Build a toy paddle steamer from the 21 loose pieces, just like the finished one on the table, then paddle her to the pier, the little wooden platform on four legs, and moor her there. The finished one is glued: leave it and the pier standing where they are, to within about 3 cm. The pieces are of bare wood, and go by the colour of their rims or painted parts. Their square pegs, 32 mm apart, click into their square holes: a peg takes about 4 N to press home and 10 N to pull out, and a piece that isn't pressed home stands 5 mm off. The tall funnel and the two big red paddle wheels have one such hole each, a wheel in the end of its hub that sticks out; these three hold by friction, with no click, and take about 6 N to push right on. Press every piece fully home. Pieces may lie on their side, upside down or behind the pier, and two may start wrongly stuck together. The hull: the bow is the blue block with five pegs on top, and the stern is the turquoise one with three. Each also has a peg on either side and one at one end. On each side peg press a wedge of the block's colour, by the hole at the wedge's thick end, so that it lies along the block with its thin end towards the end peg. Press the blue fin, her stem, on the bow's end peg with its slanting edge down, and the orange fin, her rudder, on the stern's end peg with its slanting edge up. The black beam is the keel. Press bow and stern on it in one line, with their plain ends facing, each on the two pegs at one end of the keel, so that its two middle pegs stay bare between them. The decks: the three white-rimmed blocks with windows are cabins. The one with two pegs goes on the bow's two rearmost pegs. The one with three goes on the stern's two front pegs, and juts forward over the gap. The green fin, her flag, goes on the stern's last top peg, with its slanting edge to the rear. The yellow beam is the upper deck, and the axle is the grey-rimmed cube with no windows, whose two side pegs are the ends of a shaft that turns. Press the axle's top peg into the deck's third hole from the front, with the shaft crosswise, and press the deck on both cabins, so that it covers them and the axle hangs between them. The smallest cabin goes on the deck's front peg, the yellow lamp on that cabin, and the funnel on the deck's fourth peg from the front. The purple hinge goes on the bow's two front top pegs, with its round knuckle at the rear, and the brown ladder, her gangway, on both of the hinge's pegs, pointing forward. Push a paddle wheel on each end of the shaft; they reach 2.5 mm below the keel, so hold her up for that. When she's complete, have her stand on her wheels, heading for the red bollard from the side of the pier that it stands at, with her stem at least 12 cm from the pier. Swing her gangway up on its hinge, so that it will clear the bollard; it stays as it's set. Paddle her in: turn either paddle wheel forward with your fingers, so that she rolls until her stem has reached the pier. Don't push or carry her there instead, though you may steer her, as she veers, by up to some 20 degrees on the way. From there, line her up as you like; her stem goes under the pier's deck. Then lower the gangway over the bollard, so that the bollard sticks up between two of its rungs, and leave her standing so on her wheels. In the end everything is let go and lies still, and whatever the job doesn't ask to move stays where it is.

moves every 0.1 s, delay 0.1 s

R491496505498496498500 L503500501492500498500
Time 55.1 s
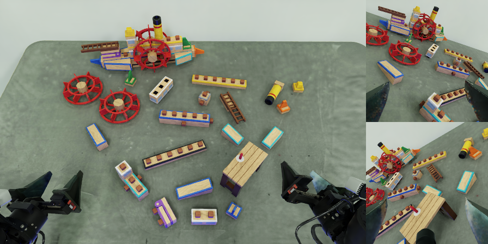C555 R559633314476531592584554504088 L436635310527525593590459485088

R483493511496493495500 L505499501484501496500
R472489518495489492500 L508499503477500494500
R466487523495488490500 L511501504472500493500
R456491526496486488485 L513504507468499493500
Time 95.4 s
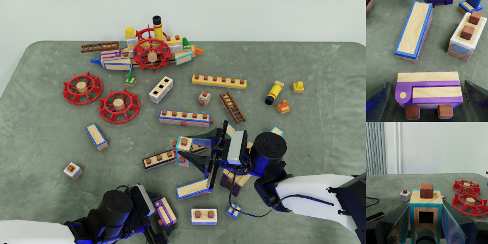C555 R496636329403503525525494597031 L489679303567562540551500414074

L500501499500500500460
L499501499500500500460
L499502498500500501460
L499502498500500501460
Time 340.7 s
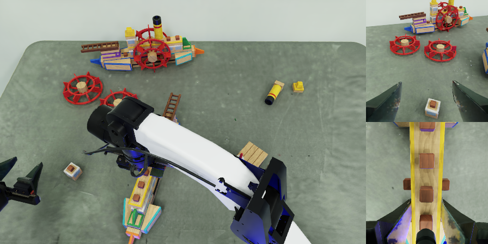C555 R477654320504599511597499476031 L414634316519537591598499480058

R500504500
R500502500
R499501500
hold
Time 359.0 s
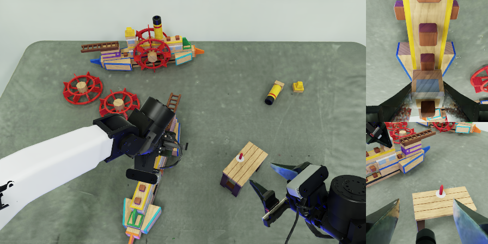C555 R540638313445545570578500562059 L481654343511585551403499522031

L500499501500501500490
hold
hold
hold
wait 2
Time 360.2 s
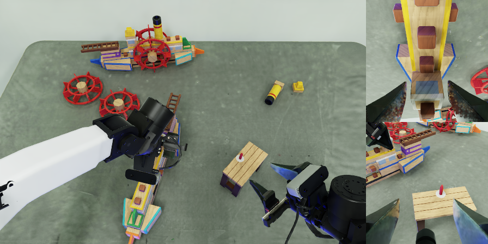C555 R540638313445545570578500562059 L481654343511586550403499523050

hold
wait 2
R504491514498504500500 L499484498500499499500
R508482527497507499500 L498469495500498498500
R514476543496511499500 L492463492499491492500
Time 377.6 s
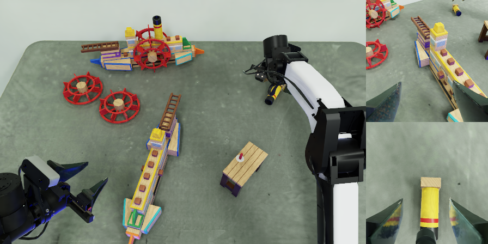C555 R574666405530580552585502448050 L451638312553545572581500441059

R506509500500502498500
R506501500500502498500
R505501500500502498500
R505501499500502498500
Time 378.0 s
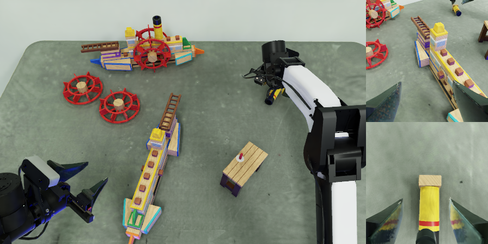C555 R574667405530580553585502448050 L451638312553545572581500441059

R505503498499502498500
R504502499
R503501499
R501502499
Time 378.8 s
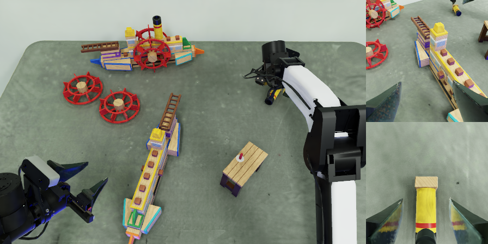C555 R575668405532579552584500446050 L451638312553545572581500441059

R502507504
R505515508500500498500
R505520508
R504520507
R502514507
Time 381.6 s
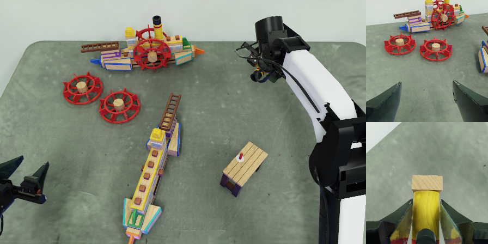C555 R551642399510577563572538442028 L415635317519537591598499480059

R432479474504508534490 L497499499
R435479469501508534490
R436479466499508534490
R439480462496508534490
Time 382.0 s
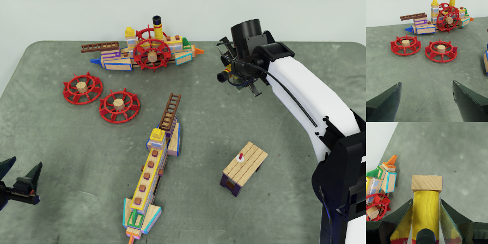C555 R526636387485575564546563437028 L414634316519536591598499480059

R440480459494508533490
R444479455491507533490
R446480452489507532490
R450480447486506531490
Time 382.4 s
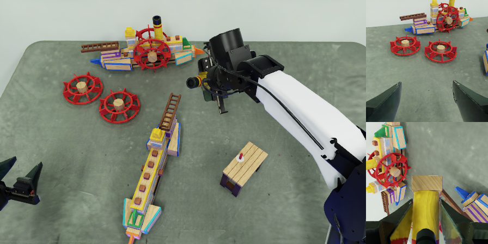C555 R504630370461571558514567427028 L414634316519536591598499480059

R453481445484506531490
R456481441481505530490
R458481440479504529490
R463482437476504526490
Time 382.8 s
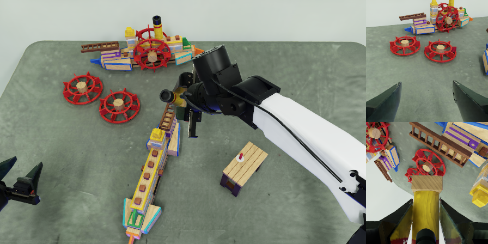C555 R487625348439565546488549414028 L414634316519536591598499480059

R467483435474503525490
R474491438473502521490
R478498443474502518490
R484519461480501511490
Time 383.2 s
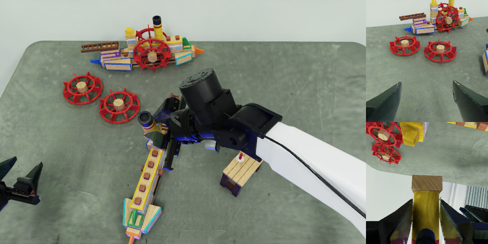C555 R476622324425560527478515404028 L414634316519536591598499480059

R490535477485501505490
R495543490491501501490
R497541495495501500490
R498531497
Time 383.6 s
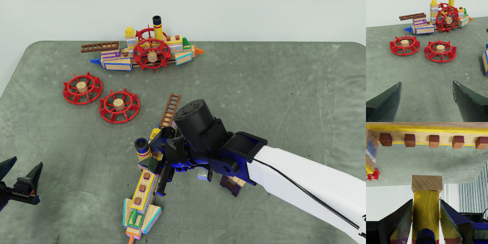C555 R475639319424562520476502403028 L414634316519536591598499480059

R498523498
R498510499
R498502499
R499497499
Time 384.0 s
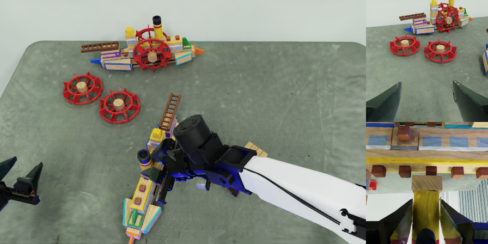C555 R474645319424561520476502403028 L414634316519536591598499480059

R499498498
R500498498
R500498498
R500499498
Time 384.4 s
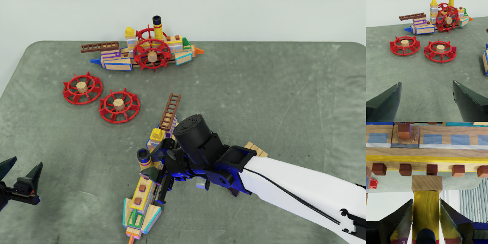C555 R474645319424561520476501403028 L414634316519536591598499480059

R500499498
R500498499
hold
hold
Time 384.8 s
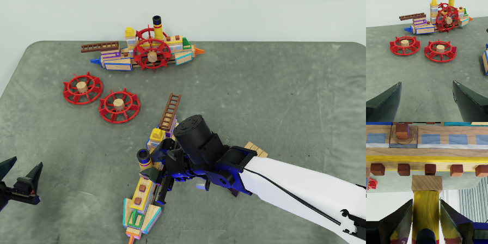C555 R474645318423561520476501403028 L414634316519536591598499480059

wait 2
R498501497500498500490
R496502494499497502490
R497503495
R498503498
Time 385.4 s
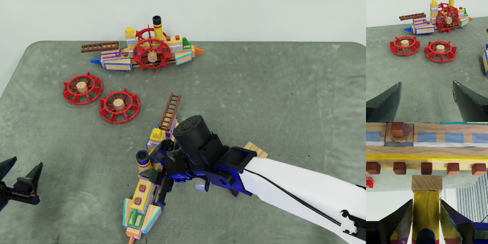C555 R474645317422560517478499402028 L414634316519536591598499480059

R499504500
R499505501
R499504501
R500503501
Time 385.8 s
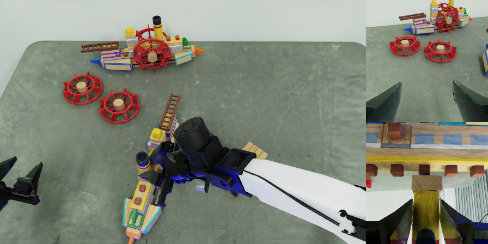C555 R473645317422560517478500402028 L414634316519536591598499480059

R500502500
R500502500
hold
hold
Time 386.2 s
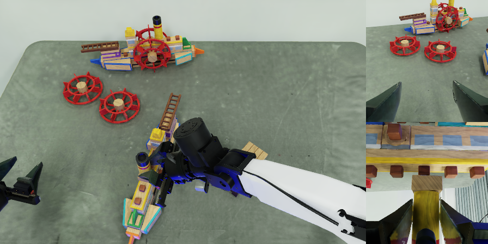C555 R473645317422560517478500402028 L414634316519536591598499480059

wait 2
R499499502501501502490
R498497503501501504490
R498498503500501503490
R499500501
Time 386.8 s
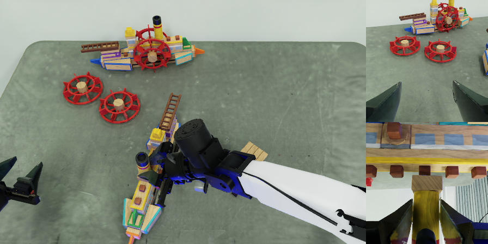C555 R473645317420557518478500402028 L414634316519536591598499480059

R500503501
R500502501
hold
hold
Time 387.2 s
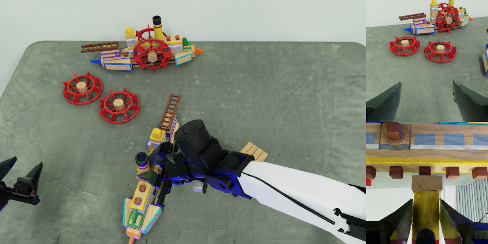C555 R473646317420557518478499402028 L414634316519536591598499480059

hold
hold
R501499500501500499490
R502498500
R502500500
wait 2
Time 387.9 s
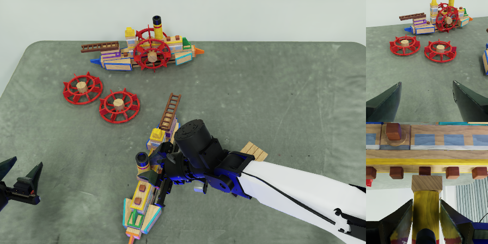C555 R473646317420557518478499403028 L414634316519536591598499480059

hold
hold
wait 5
R500501500501500499490
R501501500
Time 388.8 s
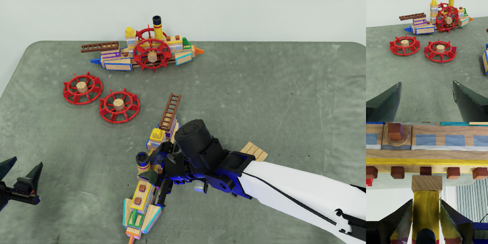C555 R473646317421558519477500403028 L414634316519536591598499480059

R501504499500500498490
R501506498
R503511498498500497490
R504515498497500496490
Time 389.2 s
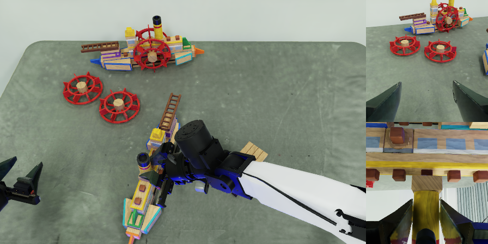C555 R474647317421558519477501403028 L414634316519536591598499480059

R505518497497500495490
R506520496496501495490
R507523495495501494490
R507523495495501494490
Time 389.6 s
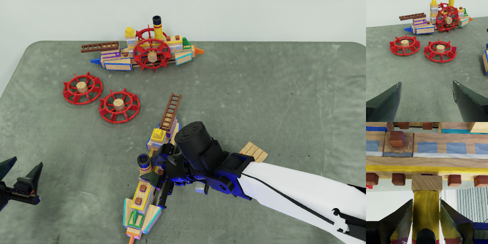C555 R474648317421559519478501403028 L414634316519536591598499480059

R509526493495501493490
R510528493494501492490
R509525493494501492490
R509524493494501492490
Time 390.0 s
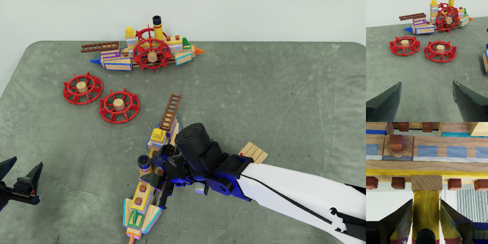C555 R474649317421559519478501403028 L414634316519536591598499480059

R504510497497500497490
R498496501501499501490
R498499500
R499501499
hold
hold
R499501500499500500521
R499501499499500500521
R500501499499500500518
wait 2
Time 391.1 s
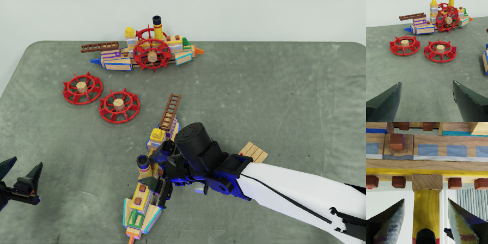C555 R473649317421559519478501403047 L414634316519536591598499480059

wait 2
R507486499501499500500 L496489508497499500500
R513470498503499500500 L492479516494499499500
R528459499512497499509 L485472527492498499495
R540460499520494497509 L483472533490498498495
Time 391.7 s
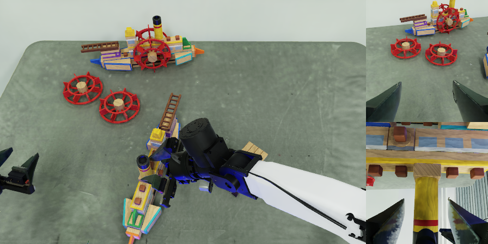C555 R478640317421557521479506402051 L412627322520541589598498479058

R553473498530491493509 L481475540489498498485
R559481495537489491505 L481479545488498498488
R554489495541486488500 L482488550487497499493
R546490495542485486500 L483493553487497500500
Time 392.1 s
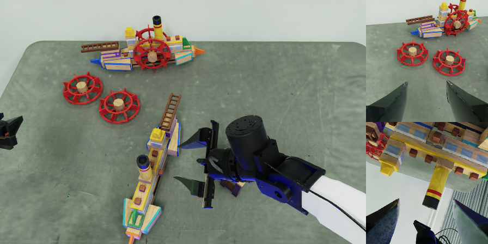C555 R497632316422554532490540409059 L406618337520551584598494480044

R533493496540482483500 L485501556487498501500
R524493497539479481500 L487507557487498501500
R519494497538478479500 L492517558487498502500
R518493497538477479500 L494522558487498502500
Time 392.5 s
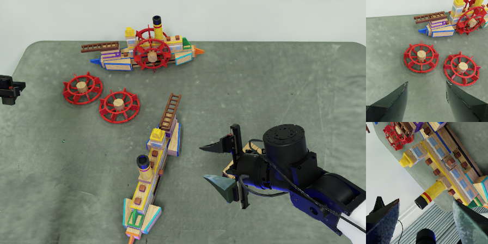C555 R510630314424552539524579443059 L400619363519565574598492482043

R517493497538477479500 L499531556487499503500
R517493496538477479500 L501536554488499503500
R518494496538478478500 L506543550488499504500
R520496497538479478500 L508548548488499505500
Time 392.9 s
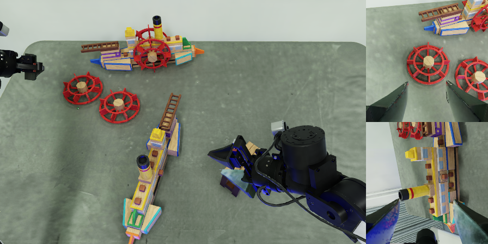C555 R516628313426553541554583492059 L401631385516576563598494482043

R525502498539483477500 L512553542488499505500
R530506499540486476500 L514556536488499505500
R533509501540489474500 L514554528489499505500
R535510503540491473500 L514552522491499505500
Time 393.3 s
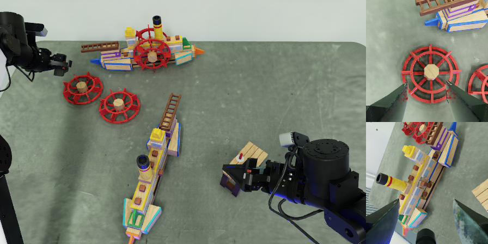C555 R527632312431552551572559537059 L407650401512584553598498482043

R532511504537492473500 L510545514493499504500
R529510504534493474500 L506539510495499503500
R523507503528495478500 L501523505497499502500
R519504503523496481500 L498510502
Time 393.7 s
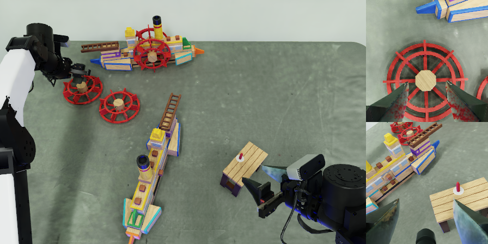C555 R538638312441549565579516559059 L410664405509588547598500481043

R511499503515498488500 L498503501
R505496503509499495500 L498503500
R502494503505500499500 L498503500
R501494502503501500500 L498504500
